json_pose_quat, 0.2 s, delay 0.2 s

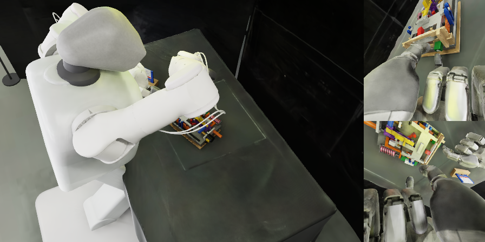R 427 5 212, -7 -8 -99, -100 -5 8, 24, tips -48 -79 197, -45 -110 197, -27 -77 97, -8 -80 92, 11 -86 81. L 342 87 69, 50 -83 -25, -27 12 -96, 19, tips -46 79 194, -46 106 193, -27 78 98, -5 79 94, 13 85 84. Camera -59 -776 1223, 29 53 -80, 89 -46 1
{"right": {"position": [0.427, 0.005, 0.212], "rotation": [0.054, 0.725, -0.687, 0.001], "gripper": 0.024, "thumb": [-0.048, -0.079, 0.197], "index": [-0.045, -0.110, 0.197], "middle": [-0.027, -0.077, 0.097], "ring": [-0.008, -0.080, 0.092], "little": [0.011, -0.086, 0.081]}, "left": {"position": [0.342, 0.087, 0.069], "rotation": [0.117, -0.275, 0.740, -0.603], "gripper": 0.019, "thumb": [-0.046, 0.079, 0.194], "index": [-0.046, 0.106, 0.193], "middle": [-0.027, 0.078, 0.098], "ring": [-0.005, 0.079, 0.094], "little": [0.013, 0.085, 0.084]}}

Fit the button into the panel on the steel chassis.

{"right": {"rotation": [0.054, 0.725, -0.686, 0.001], "gripper": 0.027, "thumb": [-0.048, -0.080, 0.197], "index": [-0.044, -0.109, 0.196], "ring": [-0.008, -0.079, 0.092]}, "left": {"position": [0.343, 0.081, 0.068], "gripper": 0.022}}
